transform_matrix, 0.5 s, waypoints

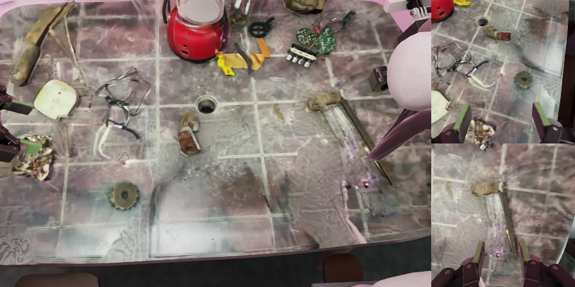R 404 -373 212, 22 2 -98, 19 -98 2, 50. L 333 277 207, 14 -65 -75, -93 -34 13, 85. Camera -7 -4 854, 42 -5 -90, -4 -100 4
right matrix: 0.957 0.192 0.217 0.404 0.192 -0.981 0.022 -0.373 0.217 0.020 -0.976 0.212; gripper: 0.050
left matrix: 0.339 -0.931 0.137 0.333 -0.679 -0.343 -0.649 0.277 0.651 0.127 -0.748 0.207; gripper: 0.085

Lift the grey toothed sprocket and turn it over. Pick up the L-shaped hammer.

right matrix: 0.952 0.281 0.123 0.436 0.281 -0.960 0.014 -0.375 0.122 0.021 -0.992 0.150
left matrix: 0.003 -0.992 -0.125 0.320 -0.700 0.087 -0.708 0.233 0.714 0.090 -0.695 0.139
